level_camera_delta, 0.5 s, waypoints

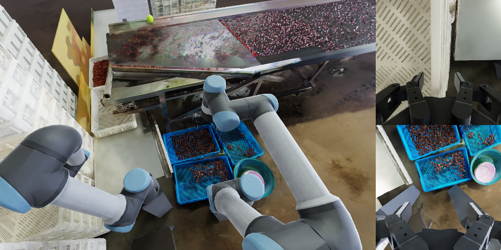R 95 664 436, 0 100 3, 100 0 -8, 85. L -726 989 197, -14 99 -5, 93 15 34, 51. Camera 1292, 0 83 56, 100 0 0

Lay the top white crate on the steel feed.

R500500500 L497503500499500503449
